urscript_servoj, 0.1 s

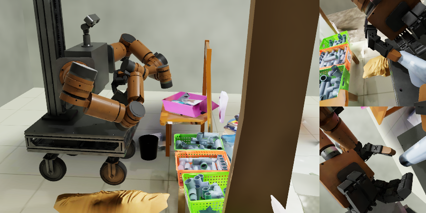R joints 158 -98 44 91 97 -112 22, 150 -55 301, 0 99 -17, 95 5 31, 26, tips -93 -78 145, -101 -121 150, -64 -118 139, -37 -90 42, -19 -109 35. L joints -152 -100 -52 45 -112 -116 -45, 130 19 359, 10 -50 -86, -82 -53 21, 59, tips -94 72 150, -110 134 156, -83 148 152, -36 90 43, -18 109 35. Camera 568 -1835 973, -10 93 -34, 99 11 0
servoj([2.7520, -1.7156, 0.7604, 1.5842, 1.6968, -1.9611, 0.3903]) # right
rq_move(210) # right
set_thumb([-0.093, -0.078, 0.145]) # right
set_index([-0.101, -0.121, 0.150]) # right
set_middle([-0.064, -0.118, 0.139]) # right
set_ring([-0.037, -0.090, 0.042]) # right
set_little([-0.019, -0.109, 0.035]) # right
servoj([-2.6520, -1.7428, -0.9082, 0.7787, -1.9622, -2.0252, -0.7865]) # left
rq_move(155) # left
set_thumb([-0.094, 0.072, 0.150]) # left
set_index([-0.110, 0.134, 0.156]) # left
set_middle([-0.083, 0.148, 0.152]) # left
set_ring([-0.036, 0.090, 0.043]) # left
set_little([-0.018, 0.109, 0.035]) # left

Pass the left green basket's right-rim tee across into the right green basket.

servoj([2.7507, -1.7134, 0.7613, 1.5855, 1.6969, -1.9616, 0.3907]) # right
rq_move(214) # right
set_thumb([-0.093, -0.077, 0.146]) # right
set_index([-0.100, -0.121, 0.151]) # right
set_ring([-0.037, -0.091, 0.042]) # right
servoj([-2.6600, -1.7349, -0.8919, 0.7838, -1.9803, -2.0189, -0.7913]) # left
rq_move(156) # left
set_index([-0.110, 0.135, 0.156]) # left
set_middle([-0.082, 0.148, 0.152]) # left
set_ring([-0.037, 0.090, 0.043]) # left
